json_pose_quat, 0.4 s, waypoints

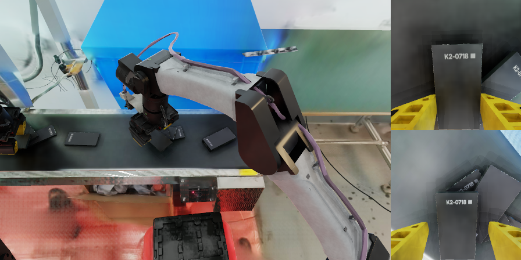R 365 80 44, 14 13 -98, 70 -71 0, 64. L 357 458 25, 11 11 -99, 99 2 11, 44. Camera -53 -5 577, 62 -4 -78, -4 -100 3
{"right": {"position": [0.365, 0.080, 0.044], "rotation": [0.035, -0.921, -0.377, -0.091], "gripper": 0.064}, "left": {"position": [0.357, 0.458, 0.025], "rotation": [0.000, 0.697, 0.713, 0.076], "gripper": 0.044}}

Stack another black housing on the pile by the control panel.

{"right": {"position": [0.363, 0.079, 0.028], "rotation": [0.038, -0.922, -0.377, -0.081]}, "left": {"rotation": [0.001, 0.697, 0.713, 0.076], "gripper": 0.034}}
